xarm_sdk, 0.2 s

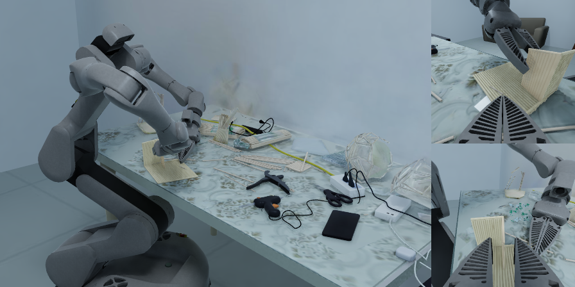R 135 86 75, -53 69 -49, 77 64 8, 45. L 189 152 20, 13 -86 -49, -99 -15 -1, 0. Camera 970 -1610 792, -32 88 -34, 94 34 0
right.set_servo_cartesian([135.4, 86.2, 75.3, 170.9, -60.6, 137.8])
right.set_gripper_position(320)
left.set_servo_cartesian([189.2, 151.7, 19.8, -179.2, -60.4, -82.3])
left.set_gripper_position(0)

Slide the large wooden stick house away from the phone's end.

right.set_servo_cartesian([159.3, 59.1, 76.0, 170.7, -60.3, 137.7])
right.set_gripper_position(328)
left.set_servo_cartesian([189.1, 152.4, 38.9, -179.6, -60.5, -81.9])
